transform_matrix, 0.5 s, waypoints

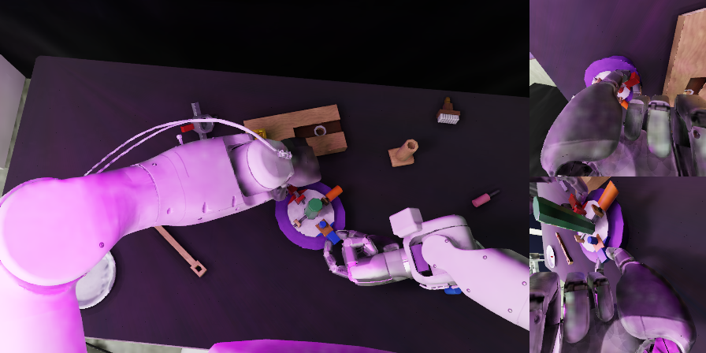R 362 -72 64, 56 66 -51, 73 -68 -8, 13, tips -43 -85 195, -41 -106 196, -24 -78 97, -4 -79 90, 16 -86 80. L 453 22 69, -8 15 -99, 72 -68 -16, 13, tips -40 89 191, -41 111 192, -24 82 99, -5 83 92, 16 87 82. Camera 238 50 953, 26 3 -97, 11 -99 0
right matrix: 0.397 0.730 0.556 0.362 0.329 -0.679 0.657 -0.072 0.857 -0.078 -0.510 0.064; gripper: 0.013; thumb: -0.043 -0.085 0.195; index: -0.041 -0.106 0.196; middle: -0.024 -0.078 0.097; ring: -0.004 -0.079 0.090; little: 0.016 -0.086 0.080
left matrix: 0.691 0.719 -0.076 0.453 0.721 -0.678 0.146 0.022 0.053 -0.156 -0.986 0.069; gripper: 0.013; thumb: -0.040 0.089 0.191; index: -0.041 0.111 0.192; middle: -0.024 0.082 0.099; ring: -0.005 0.083 0.092; little: 0.016 0.087 0.082

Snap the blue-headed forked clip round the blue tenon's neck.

right matrix: 0.398 0.726 0.560 0.364 0.329 -0.683 0.652 -0.070 0.856 -0.075 -0.511 0.064; gripper: 0.027; thumb: -0.043 -0.084 0.195
left gripper: 0.000; thumb: -0.040 0.088 0.191
